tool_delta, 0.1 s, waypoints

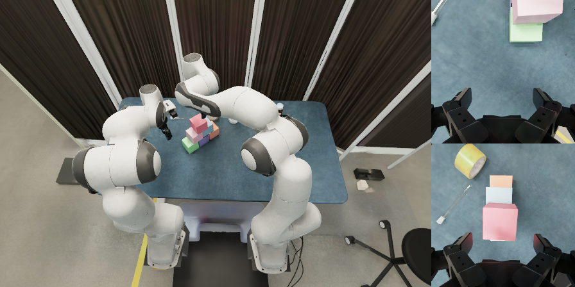R -101 929 742, 0 100 -1, 60 -1 -80, 85. L -285 1027 679, 0 100 0, 60 0 -80, 85. Camera 1216, -1 86 51, 100 2 0

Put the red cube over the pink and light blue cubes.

R500503498500501499499 L500500500500500500501
